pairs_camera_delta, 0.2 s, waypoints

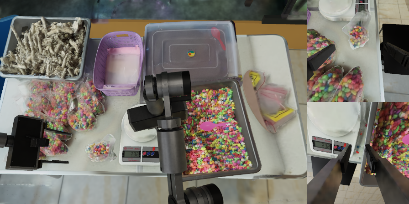R 30 90 845, 12 40 91, 97 -24 -2, 24. L -301 159 882, 71 23 66, 3 93 -36, 91. Camera 964, -8 -36 -93

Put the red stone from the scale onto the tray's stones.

R: position x=-18 y=+47 z=+54 rotation rx=-0.2 ry=+2.3 rz=+7.8 grip=+1 | L: position x=+0 y=+0 z=+0 rotation rx=+0.0 ry=+0.0 rz=+0.0 grip=+1
